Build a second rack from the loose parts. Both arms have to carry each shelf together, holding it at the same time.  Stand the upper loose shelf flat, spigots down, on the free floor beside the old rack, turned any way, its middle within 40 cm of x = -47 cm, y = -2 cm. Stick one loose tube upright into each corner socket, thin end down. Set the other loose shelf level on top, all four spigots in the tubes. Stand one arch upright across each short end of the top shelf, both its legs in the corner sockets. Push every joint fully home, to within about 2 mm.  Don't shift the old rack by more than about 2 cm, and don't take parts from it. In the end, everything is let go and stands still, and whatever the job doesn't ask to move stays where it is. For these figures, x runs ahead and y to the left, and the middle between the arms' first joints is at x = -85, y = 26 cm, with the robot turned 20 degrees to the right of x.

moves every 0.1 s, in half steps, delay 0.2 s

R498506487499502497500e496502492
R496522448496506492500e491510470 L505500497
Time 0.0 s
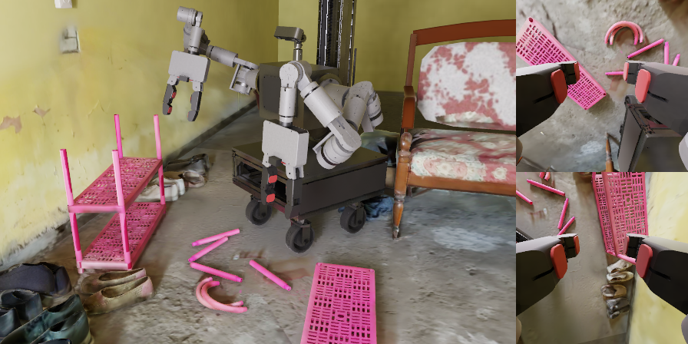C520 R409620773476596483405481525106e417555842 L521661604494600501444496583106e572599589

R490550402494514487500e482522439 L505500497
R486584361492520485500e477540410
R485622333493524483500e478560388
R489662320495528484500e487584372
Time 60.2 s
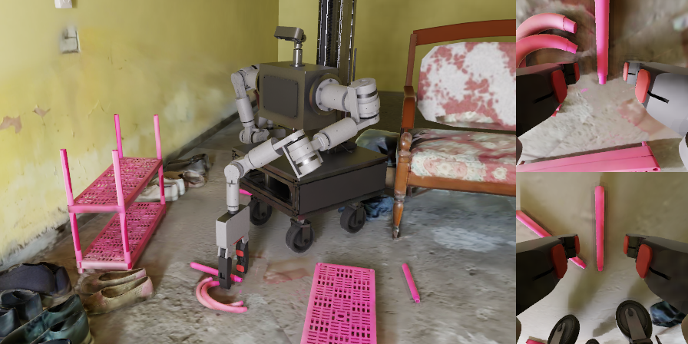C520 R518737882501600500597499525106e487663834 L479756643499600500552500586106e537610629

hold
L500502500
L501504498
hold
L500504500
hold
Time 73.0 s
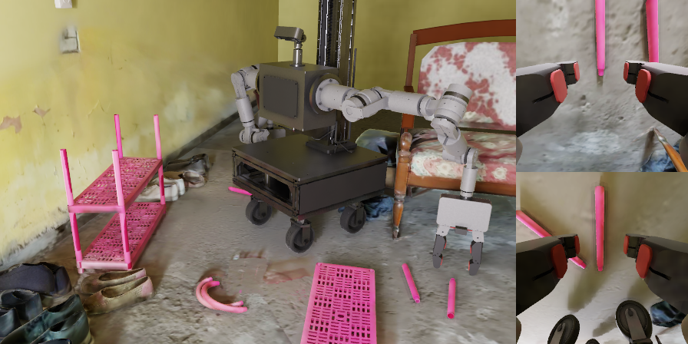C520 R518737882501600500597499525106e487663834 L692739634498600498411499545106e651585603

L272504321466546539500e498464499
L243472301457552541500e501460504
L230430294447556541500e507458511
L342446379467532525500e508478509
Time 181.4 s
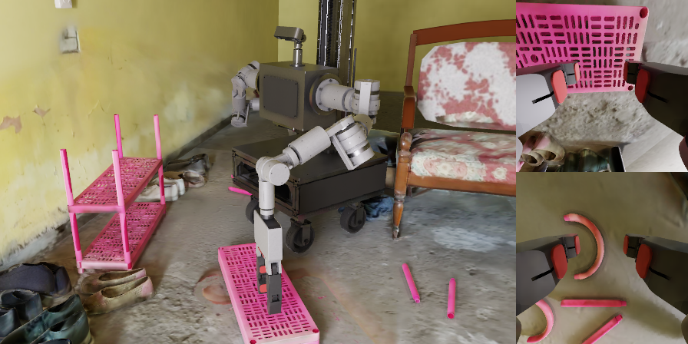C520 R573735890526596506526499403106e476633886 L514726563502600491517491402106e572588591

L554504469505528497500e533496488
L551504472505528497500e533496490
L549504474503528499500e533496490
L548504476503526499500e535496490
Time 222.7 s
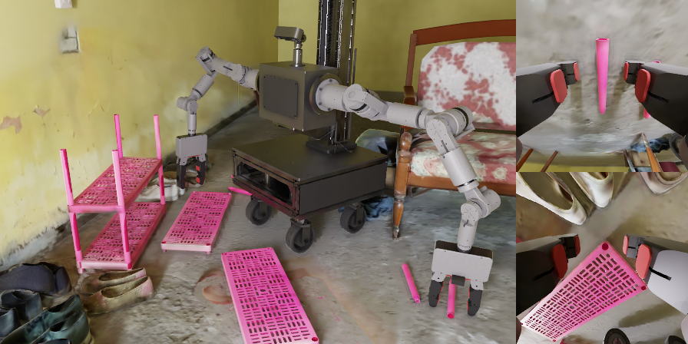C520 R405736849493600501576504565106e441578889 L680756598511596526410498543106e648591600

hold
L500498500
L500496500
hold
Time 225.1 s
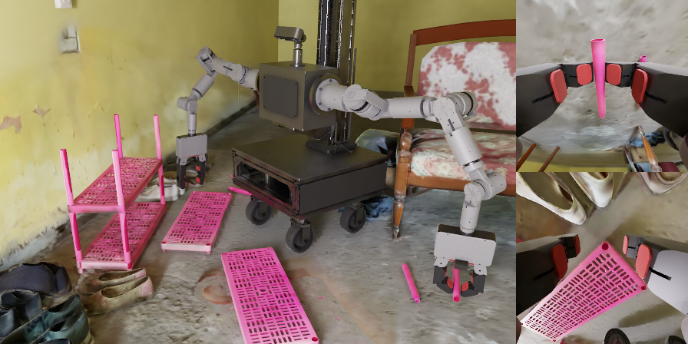C520 R405736849493600501576504565106e441578889 L679741597510596525410499543003e653576605

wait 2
L468502502502502507498e500500500
L380508507503510524498e500500500
L264502514503520547498e503498503
L162472518504530571498e504498506
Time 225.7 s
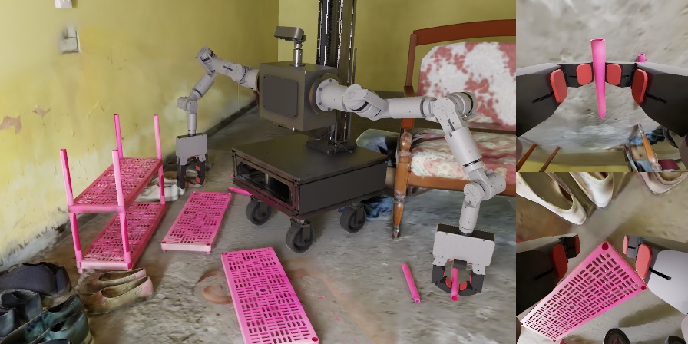C520 R405736849493600501576504565106e441578889 L675741599507596526411495545003e653576605

L282470509502520547498e503500503
L257434517497526554498e504498506
L156366541493544580498e508496509
L252392531496530558498e504500506
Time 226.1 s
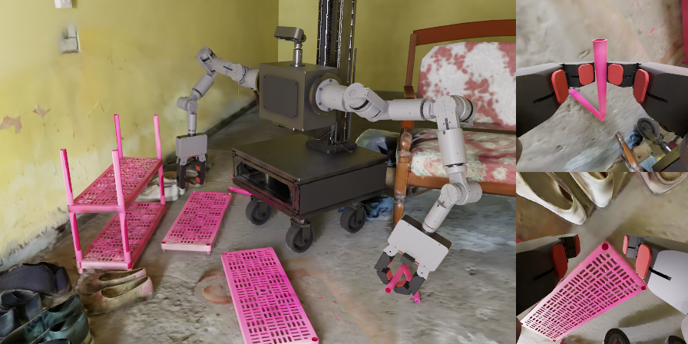C520 R405736849493600501576504565106e441578889 L620736602474592529429461559003e654576606

L280362544494532557498e505502504
L229286576485546579498e508500509
L309336556490532558498e506500506
L365344559488528549498e506502506
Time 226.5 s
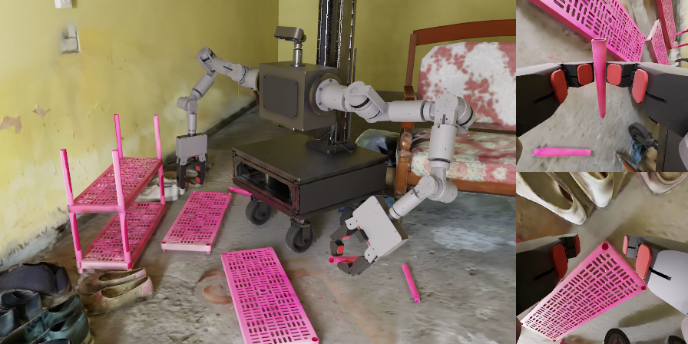C520 R405736849493600501576504565106e441578889 L564708611442573537473441576003e655575607

L359304583483536560498e508502509
L373296591485536560498e508502507
L437380557489522534498e503502503
L479456520496508511498e503500503
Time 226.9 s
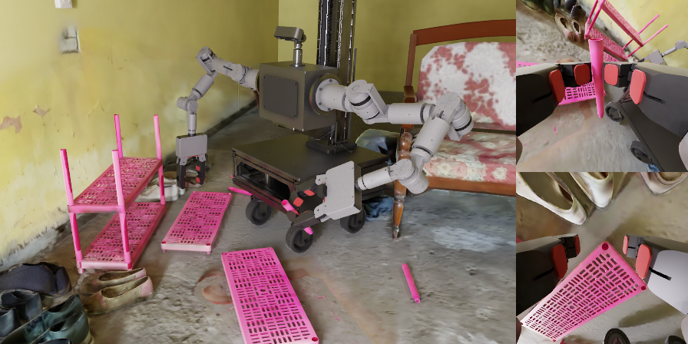C520 R405736849493600501576504565106e441578889 L529668628426548548519447582003e657575609

L497492503
hold
hold
hold
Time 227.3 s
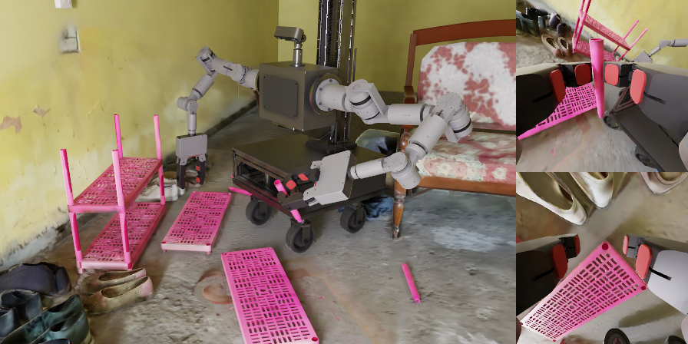C520 R405736849493600501576504565106e441578889 L525658633425542552529451582002e657576609

L497500497499500502498e500500500
L484502493497500503498e494508494
L468508488496500507498e486518485
L451510482494500511498e476528475
L435512479491500514498e468538469
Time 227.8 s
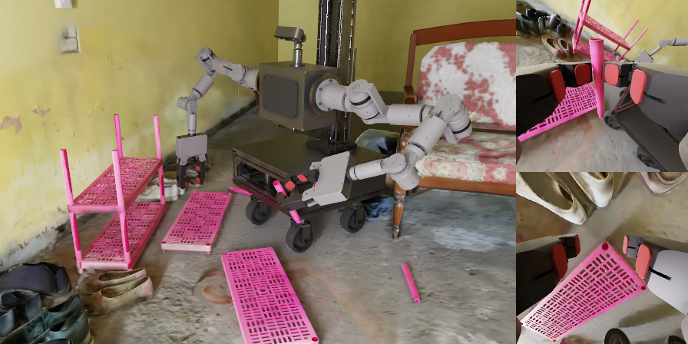C520 R405736849493600501576504565106e441578889 L523659632425541551531453583002e656577608

L421516478491502516498e459548464
L409520477490502518498e448558460
L394520478489500520498e439564461
L382524482487500521498e431572465
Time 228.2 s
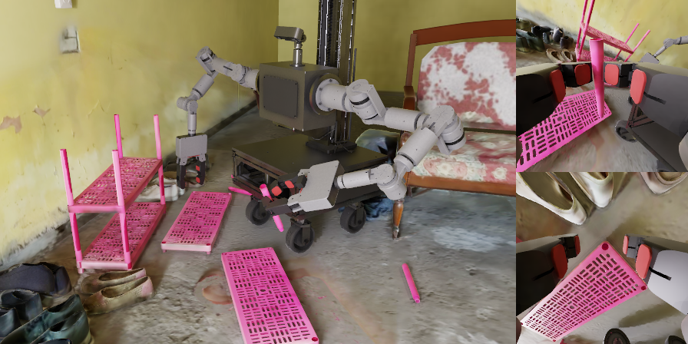C520 R405736849493600501576504565106e441578889 L508662627421537549536462585002e648586601

L375530491487500521498e421578470
L368534499487498519498e413582478
L359532507487496519498e406584486
L357536519488496517498e400584497
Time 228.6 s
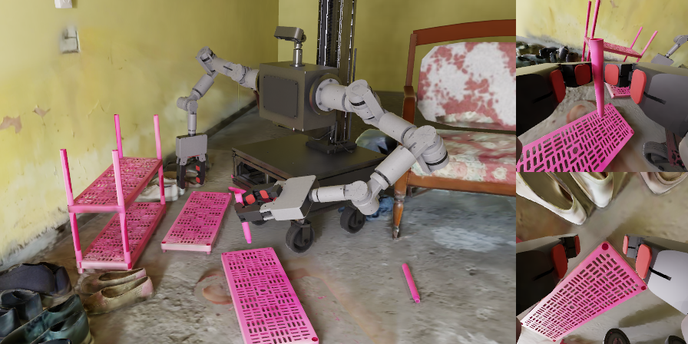C520 R405736849493600501576504565106e441578889 L483667623416529546540477589002e633601594

L357540531488496517498e392584509
L357542546489496515498e390584521
L360542562490498511498e388580533
L368544577491498508498e390574546
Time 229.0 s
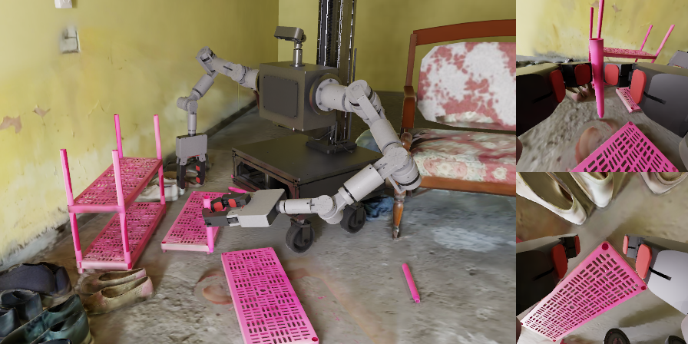C520 R405736849493600501576504565106e441578889 L453675627411522541540491591002e612618594

L374542589491498508498e393566556
L384540603492498506498e399558566
L396536613493500502498e405550572
L410536622494502500498e411540578
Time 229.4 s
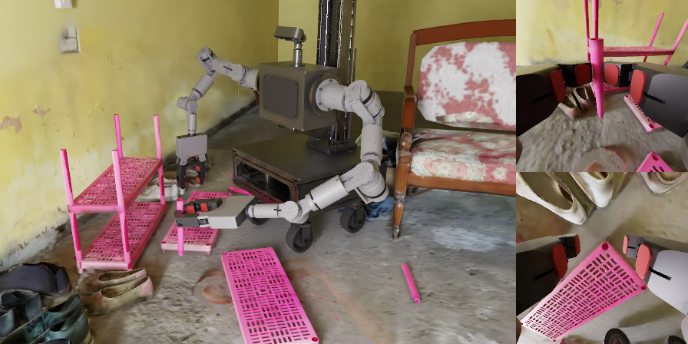C520 R405736849493600501576504565106e441578889 L426684643409519537538501592002e590633604

L421530628494504500498e419532581
L432528631494504498498e427524581
L446522627495504496498e437518578
L458516623497506497498e447512573
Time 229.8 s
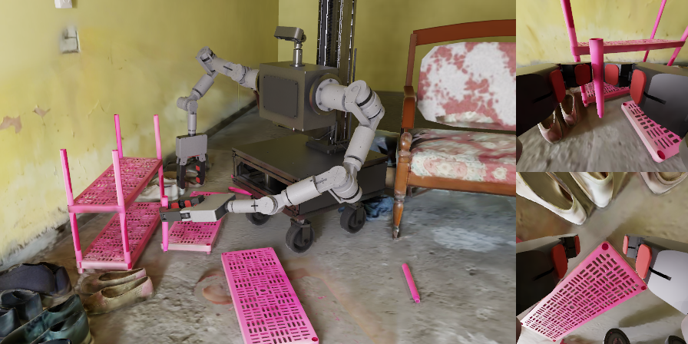C520 R405736849493600501576504565106e441578889 L408692668410521538540506592002e572641620

L468512610497506497498e456506565
L477508598497506497498e464504558
L484506581e472502548
L490504558499504497498e481500534
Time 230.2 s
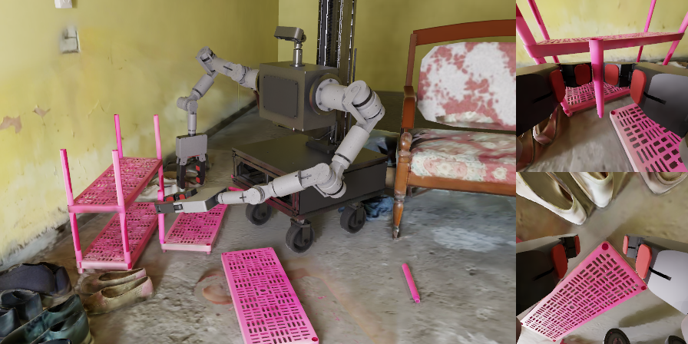C520 R405736849493600501576504565106e441578889 L399695691412524540543508590002e561643634

L495502534e489500520
L498500514e496500507
hold
hold
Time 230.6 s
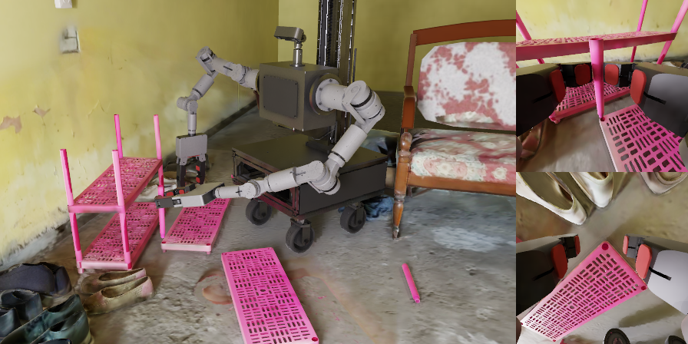C520 R405736849493600501576504565106e441578889 L397696702413526542545508589002e558644640

hold
hold
L501504503
L501506503
L502506501
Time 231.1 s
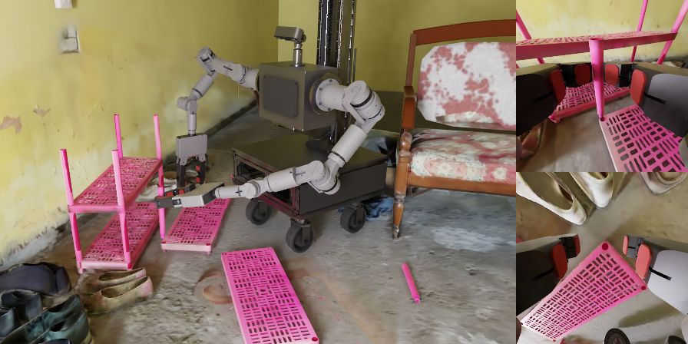C520 R405736849493600501576504565106e441578889 L397696702413526542545508589002e558644641

L501504503
L501506503
L499506502
L499504502
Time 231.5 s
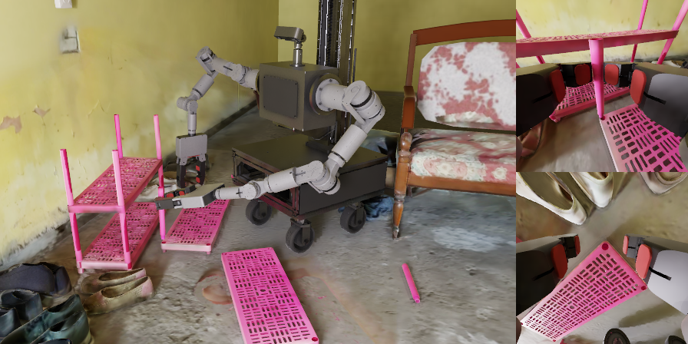C520 R405736849493600501576504565106e441578889 L398697702413526542545508589002e557644641

L501504503
L501504503
L501504503
L499504502
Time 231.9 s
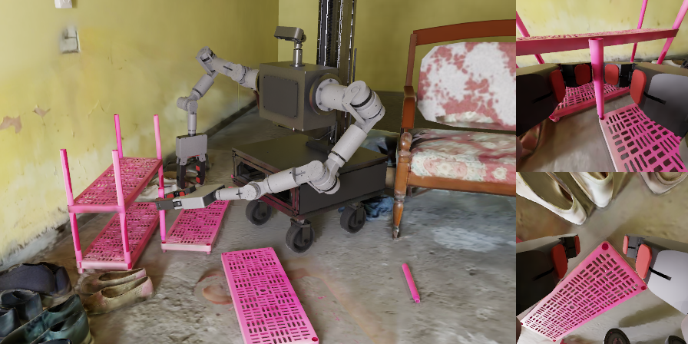C520 R405736849493600501576504565106e441578889 L398698703413526542545508589002e557644642

L501504504
L501504503
L501504503
L499504502
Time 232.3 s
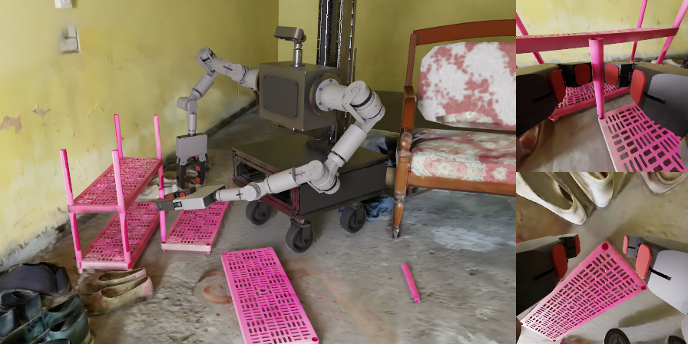C520 R405736849493600501576504565106e441578889 L398699703413526542545508589002e557644643

hold
hold
hold
hold
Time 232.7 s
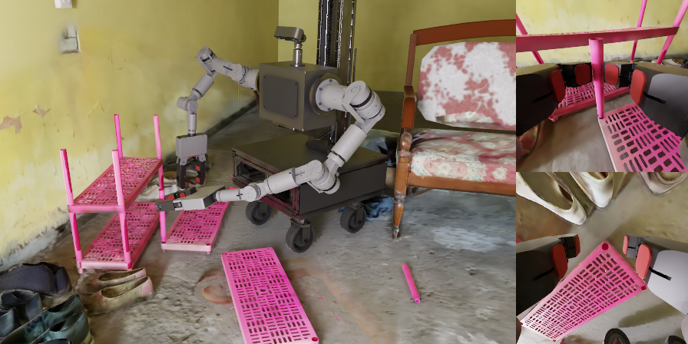C520 R405736849493600501576504565106e441578889 L398700703413526542545508589002e557644643

hold
L498500499
L496500499
hold
L497502501
L500504500
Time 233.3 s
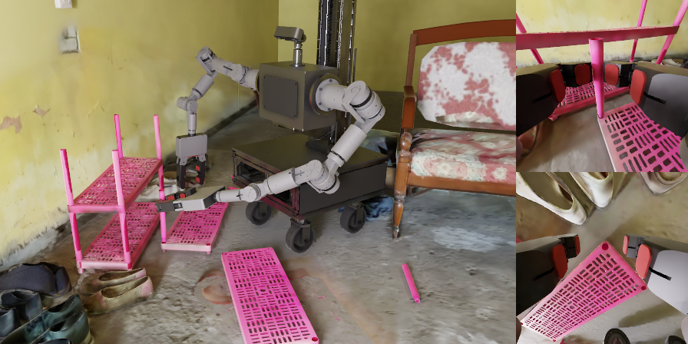C520 R405736849493600501576504565106e441578889 L398701704413526542545508589002e557644644

L500504500
L500504500
L500506500
L500504500
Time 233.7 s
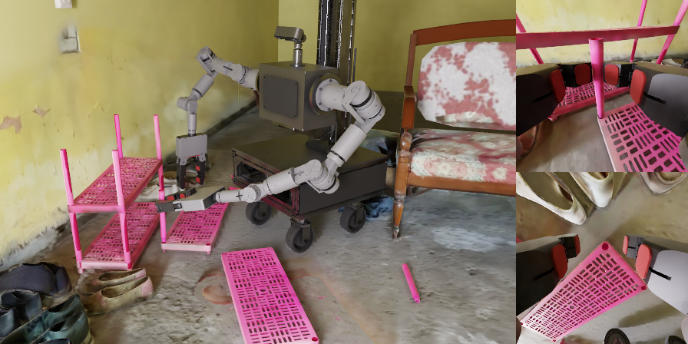C520 R405736849493600501576504565106e441578889 L398701704413526542545508589002e556644644

L500506500
L500504500
L499504502
L500504500
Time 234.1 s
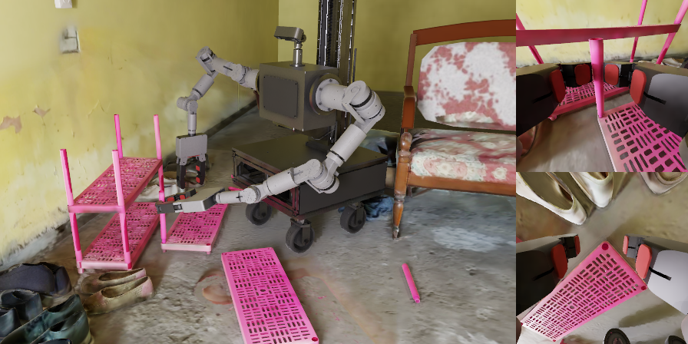C520 R405736849493600501576504565106e441578889 L398702704413526542545508589002e556643645

L500506500
L500504500
L500504500
L500504500
